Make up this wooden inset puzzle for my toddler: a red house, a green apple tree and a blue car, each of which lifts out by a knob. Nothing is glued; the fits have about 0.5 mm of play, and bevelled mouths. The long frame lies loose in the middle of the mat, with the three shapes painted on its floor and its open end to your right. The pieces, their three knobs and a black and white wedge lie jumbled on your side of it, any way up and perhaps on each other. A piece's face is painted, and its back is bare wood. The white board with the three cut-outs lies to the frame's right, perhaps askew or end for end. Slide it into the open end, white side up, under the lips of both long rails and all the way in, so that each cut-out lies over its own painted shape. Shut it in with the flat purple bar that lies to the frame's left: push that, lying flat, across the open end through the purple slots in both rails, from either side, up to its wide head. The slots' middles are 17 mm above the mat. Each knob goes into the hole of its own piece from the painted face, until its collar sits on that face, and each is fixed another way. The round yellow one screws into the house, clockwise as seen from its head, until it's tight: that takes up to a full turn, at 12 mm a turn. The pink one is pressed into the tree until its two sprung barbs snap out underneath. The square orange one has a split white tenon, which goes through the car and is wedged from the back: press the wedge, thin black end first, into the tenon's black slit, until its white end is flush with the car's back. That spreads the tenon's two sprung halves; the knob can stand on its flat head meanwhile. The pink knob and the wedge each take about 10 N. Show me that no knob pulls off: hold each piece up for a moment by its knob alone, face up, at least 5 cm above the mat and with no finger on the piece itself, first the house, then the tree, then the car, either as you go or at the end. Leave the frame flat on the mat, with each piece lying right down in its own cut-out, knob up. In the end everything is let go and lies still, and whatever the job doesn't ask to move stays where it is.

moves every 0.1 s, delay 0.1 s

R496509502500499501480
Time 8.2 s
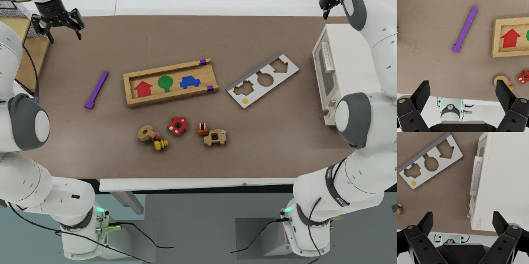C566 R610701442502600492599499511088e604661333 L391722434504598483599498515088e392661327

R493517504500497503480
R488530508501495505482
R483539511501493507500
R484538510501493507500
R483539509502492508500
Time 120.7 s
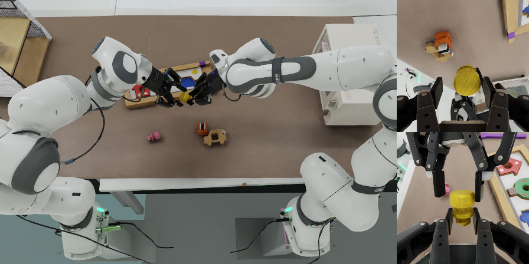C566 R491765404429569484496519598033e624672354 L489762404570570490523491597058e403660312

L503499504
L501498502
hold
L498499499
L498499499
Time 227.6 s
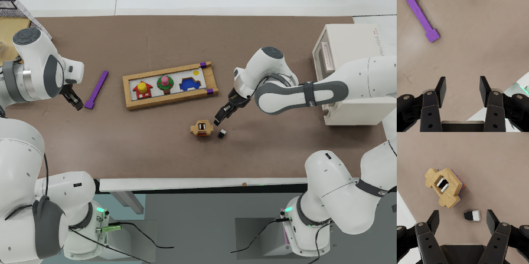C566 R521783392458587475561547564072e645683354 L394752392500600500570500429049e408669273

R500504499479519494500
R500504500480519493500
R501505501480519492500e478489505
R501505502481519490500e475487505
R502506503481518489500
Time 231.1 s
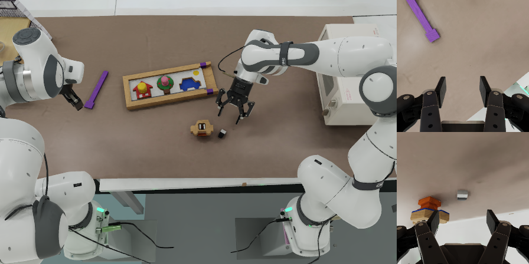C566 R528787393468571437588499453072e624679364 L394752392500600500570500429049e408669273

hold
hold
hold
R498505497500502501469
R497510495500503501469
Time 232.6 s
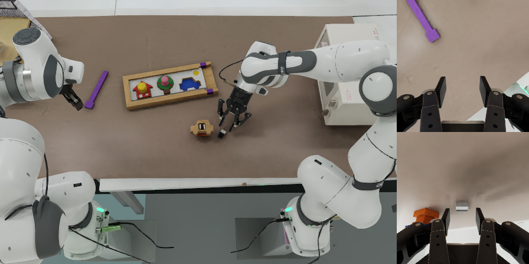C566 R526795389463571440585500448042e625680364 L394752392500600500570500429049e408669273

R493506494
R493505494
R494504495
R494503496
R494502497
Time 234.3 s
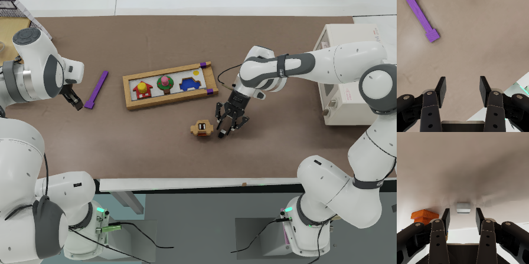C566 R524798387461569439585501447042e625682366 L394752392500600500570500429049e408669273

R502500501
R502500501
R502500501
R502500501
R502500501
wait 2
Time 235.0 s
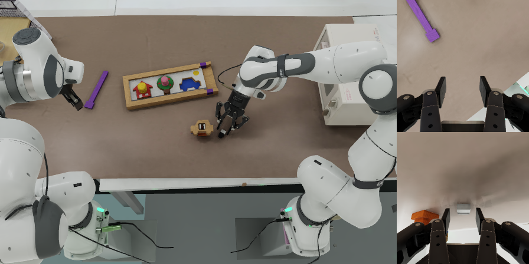C566 R524798387462570440585501447042e625682366 L394752392500600500570500429049e408669273

hold
hold
R501499500500500499460
R501499500500500499460
R501499500500500499460
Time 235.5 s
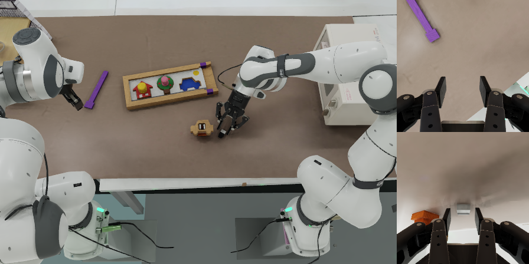C566 R524798387462570440585501447032e625682366 L394752392500600500570500429049e408669273

R500499499500500500476
R501499499500500500481
R501499499500500500481
R501500500500500500481
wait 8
R500492499
R500485499
R499470498502498502490
R499459499504497504490
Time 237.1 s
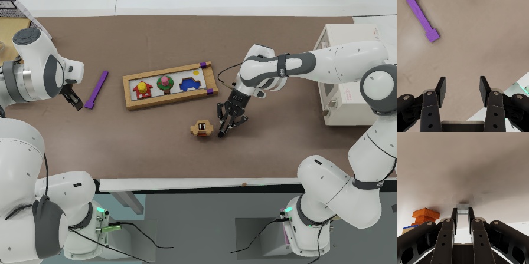C566 R524795388462571440585502448019e626680364 L394752392500600500570500429049e408669273

R497464499508493508490
R496475498511490512490
R494488496513487515490
R492495494514486517490
R491498496516486518490
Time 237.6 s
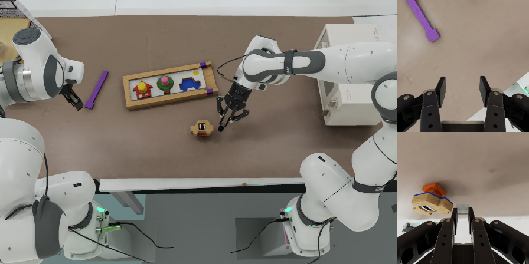C566 R523784388461573445589516458019e629676358 L394752392500600500570500429049e408669273

R490498497517485518490
R490496498518485518490
R488495498517485519490
R487493498517484520490
R486492497517484520490
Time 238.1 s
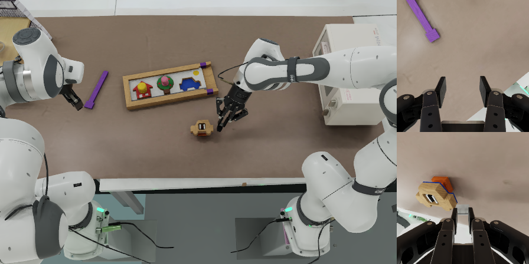C566 R522784388458578453591538482019e632676355 L394752392500600500570500429049e408669273

R485491497517484520490
R485490496517484520490
R485489496517484520490
R486489495517483520490
R486489495517483519490
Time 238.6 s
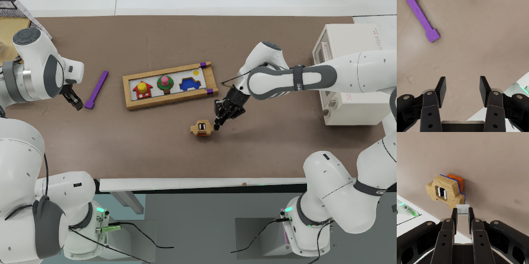C566 R519783389454580462583554512019e638678354 L394752392500600500570500429049e408669273

R486489494517483519490
R486489494517483518490
R486489494518483518490
R487488494518483517490
R487488494518483517490
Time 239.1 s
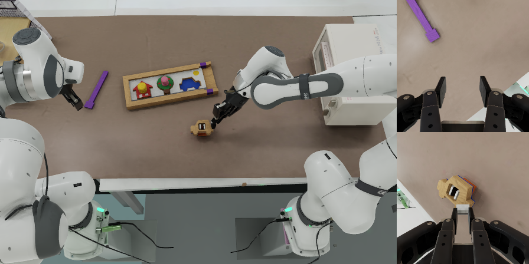C566 R516781390449580470568559542019e643681354 L394752392500600500570500429049e408669273

R487488493519483516490
R487488493519483516490e519515500
R488488493519483515490
R489489493519483514490
R489489494520483513490
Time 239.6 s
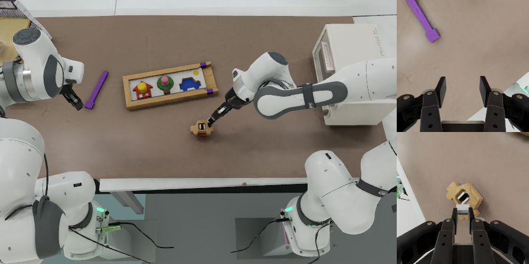C566 R512779390443579479549553569019e646683354 L394752392500600500570500429049e408669273

R489489494520483513490
R489488493520483513490
R490488493519483512490
R490488493519483512490
R490488493519484511490
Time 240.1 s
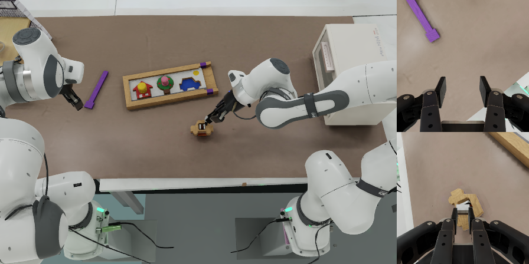C566 R509777390439578488527535590019e647684354 L394752392500600500570500429049e408669273

R491489493518485510490
R492490493516486510490
R493492494514487509490
R494493495513489508490
R495494496512490507490
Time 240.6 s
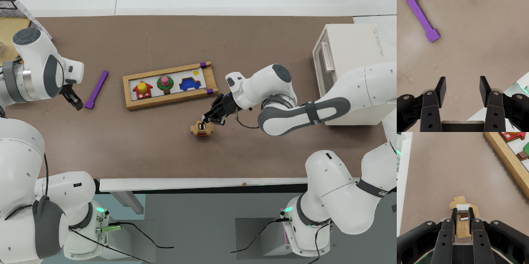C566 R506774390434575495508514599019e647684354 L394752392500600500570500429049e408669273

R496496496511491506490
R497500496510492505490
R498505497508493505490
R499511498506495504490
R499515498504497503490
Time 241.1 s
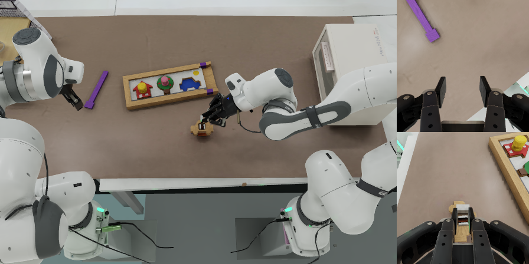C566 R505773389432573497499503600019e647684354 L394752392500600500570500429049e408669273

R497513498502498502490
R496513497502498502490
R496512498
R497513499
R498511499
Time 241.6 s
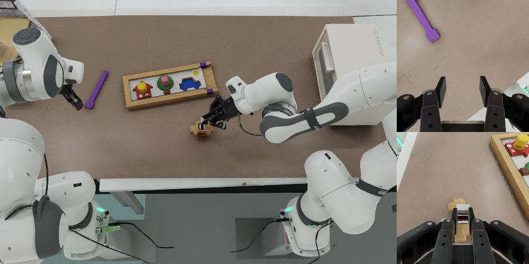C566 R505777389431572498498501600019e645684355 L394752392500600500570500429049e408669273

R498511499
R498510498
R497509498
R497507498
R498505498
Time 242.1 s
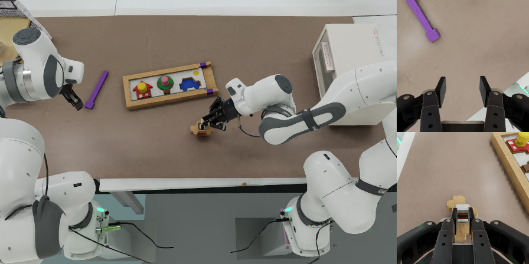C566 R505779389431572498498501600019e644684357 L394752392500600500570500429049e408669273

R498503499
R498503499
R498503499
R499502499
hold
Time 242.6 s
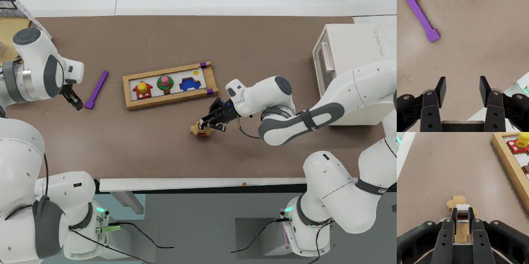C566 R505780389430571498497500600019e643683358 L394752392500600500570500429049e408669273

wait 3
R502500500
R505500500
R505501500
R504501500
R504501500
R503502501
R503502501
R502503501
R501504501
R500504500
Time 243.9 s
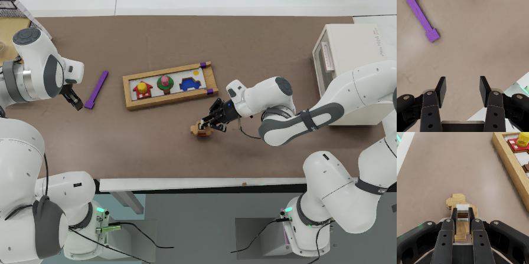C566 R506781389430571498497500600019e643684358 L394752392500600500570500429049e408669273

R499504500
R499505499e499503505
R499505499
R499506500
R498505501
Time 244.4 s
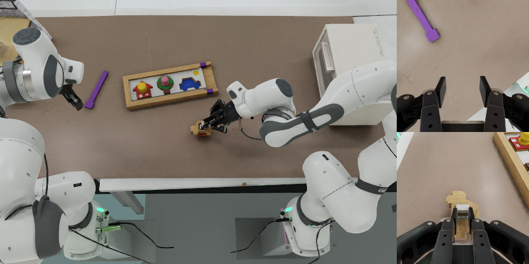C566 R506783389430571498495498600019e642684359 L394752392500600500570500429049e408669273

R497505501
R498506501498501499490
R500507501498501498490
R501508501498501497490
R502510501498501496490
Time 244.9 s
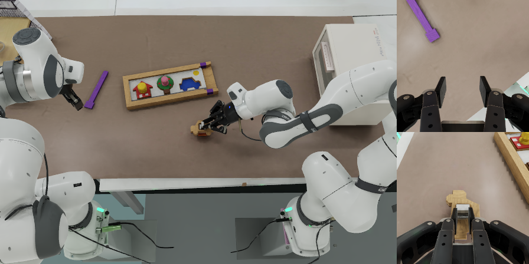C566 R506784388429570498495499600019e642685360 L394752392500600500570500429049e408669273

R502510501498501496490
R502509501498501496490
R500504501499501497490
R499500502499501498490
R499500502
R499500502
R499500502
R499500502
R499500502
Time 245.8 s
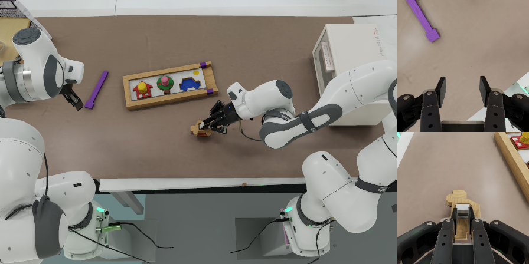C566 R506785388429570497495499600019e641685360 L394752392500600500570500429049e408669273

R499500502
R499500502
R499500502
hold
hold
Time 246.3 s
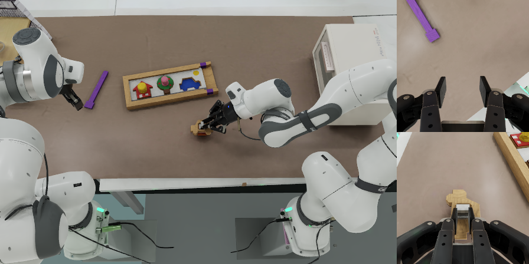C566 R506785389430572497496500600019e641684360 L394752392500600500570500429049e408669273

hold
hold
hold
R500500500500500501514
R500500500500500501514
R500500500500500501514
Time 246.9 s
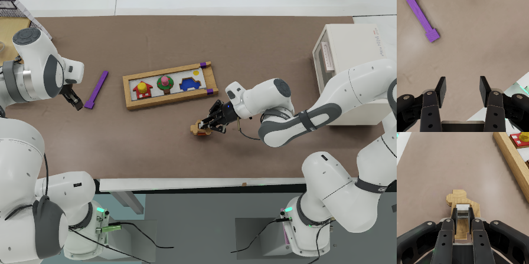C566 R506785389430572497496500600023e641684360 L394752392500600500570500429049e408669273

R500500500500500501506
hold
hold
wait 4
R499499499
hold
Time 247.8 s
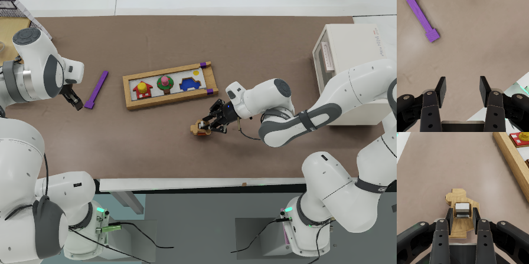C566 R506785389430572498496500600033e641684360 L394752392500600500570500429049e408669273

hold
R504495498
R509490498
R512485499502497496500
R514482498503495491500
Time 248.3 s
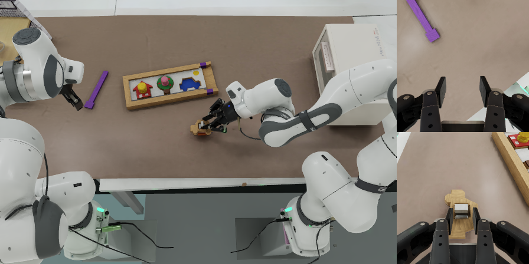C566 R506784390430572498497499600033e641684360 L394752392500600500570500429049e408669273

R510483496505492486500
R504485498506490483500
R499488499507489480500
R497490501507488479500
R496492501506488478500
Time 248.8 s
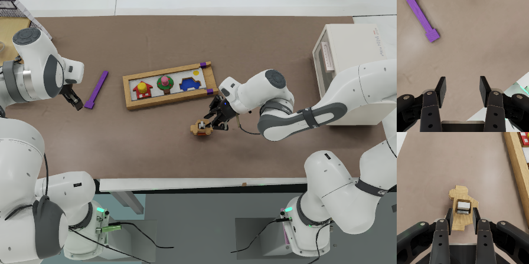C566 R508780389444583498485492599033e642681355 L394752392500600500570500429049e408669273

R495494501506487477500
R494496501505487476500
R494496500505486476500
R495495500505487477500
R496495500504487478500
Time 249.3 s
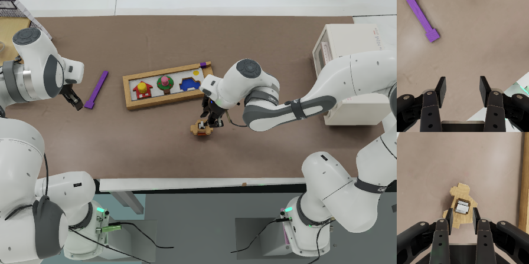C566 R505778389467594499467490594033e634678357 L394752392500600500570500429049e408669273

R497494500503489480500
R498494499502489481500
R499495499501491483500
R499496499500491485500
R500497498499493487500
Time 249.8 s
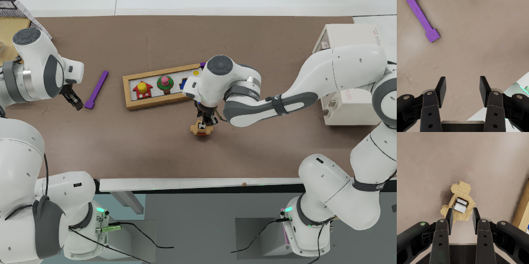C566 R503776390488599501453493588033e621673357 L394752392500600500570500429049e408669273

R500498497498493488500
R501501496498495491500
R501504496498497493500
R502506495498498495500
R503505494497499496500
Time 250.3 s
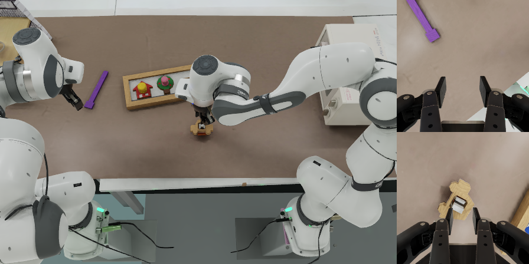C566 R503778391497600502448497585033e613672357 L394752392500600500570500429049e408669273

R503504494497499497500
R502504494498499497500
R501502494498499498500
R500501494498499498500
R500499494
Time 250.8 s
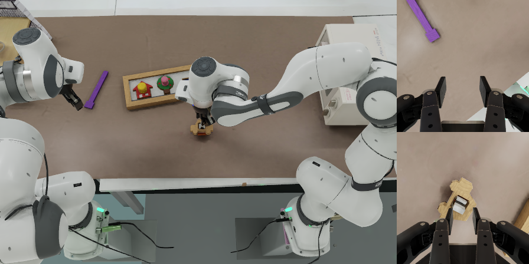C566 R503780391499600501448498585033e612672357 L394752392500600500570500429049e408669273

R500498494
R499498494
R499498494
R499498495
R500498498
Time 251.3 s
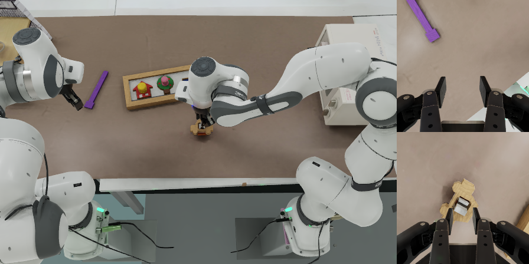C566 R503780389499600500447500585033e611671357 L394752392500600500570500429049e408669273

hold
hold
R500499499500500500467
R500499499499500500467
R500500499499500500470
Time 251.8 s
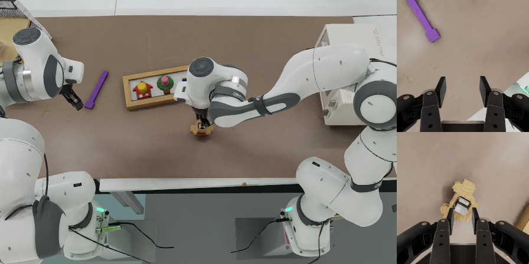C566 R503780389501600501447500585023e609670355 L394752392500600500570500429049e408669273

R500500499499499500485
hold
hold
hold
hold
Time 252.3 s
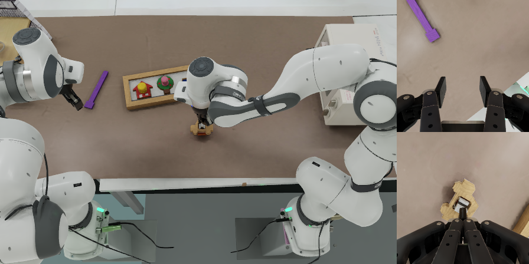C566 R503780389501600500447500585000e609670355 L394752392500600500570500429049e408669273

hold
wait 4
R499502499
R499504499
R498505500
R498506500
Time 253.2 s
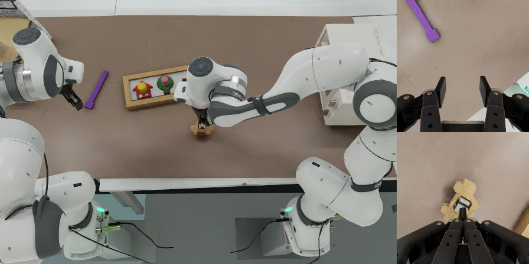C566 R503780389501600500446501584000e609670356 L394752392500600500570500429049e408669273

R498506500
R499507500
R499507500
R500508500
R500509500
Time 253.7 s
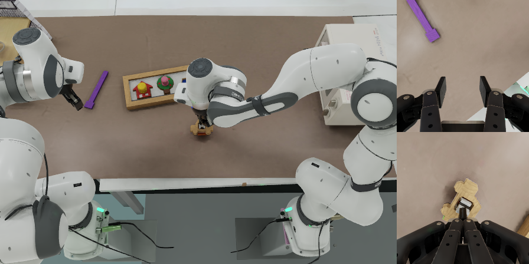C566 R504782389502600499447502585000e608671356 L394752392500600500570500429049e408669273

R500510499
R501513499
R501516498501500501500
R501518498
R501519497
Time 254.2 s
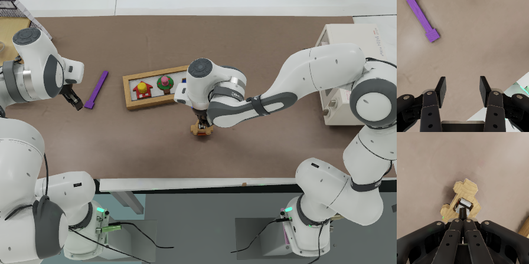C566 R504783389502600498447503585000e608671357 L394752392500600500570500429049e408669273

R502519498
R502519498
R503518497
R504516497502500501500
R505516496
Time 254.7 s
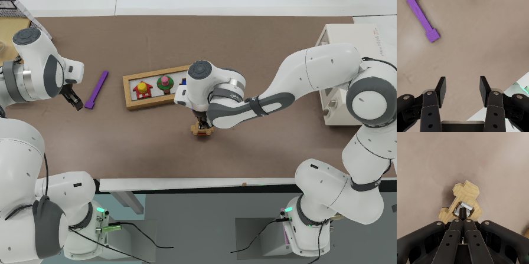C566 R504787389503600497447504585000e607672358 L394752392500600500570500429049e408669273

R505515496
R506515495502499500500
R507516495
R506514496
R506514496
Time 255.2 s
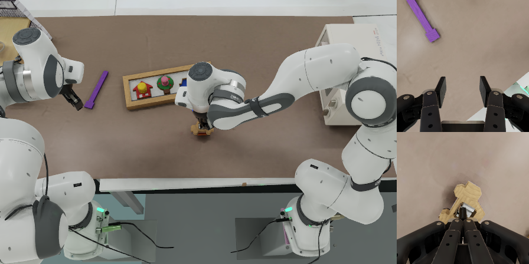C566 R504788388503600497447504585000e606672358 L394752392500600500570500429049e408669273

R504511497
R502508499502500501500
R502507499
R500504500503500502500
R498501501503500502500
R497500502503500502500
R497500502503500502500
R497500502503500502500
R497500502503500502500
R497500502503500502500
R498500502503500502500
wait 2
R502501500
R503501500
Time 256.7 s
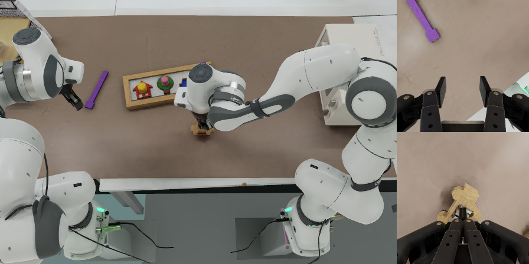C566 R503788389501600500446501584000e607672358 L394752392500600500570500429049e408669273

R502500501
hold
hold
hold
hold
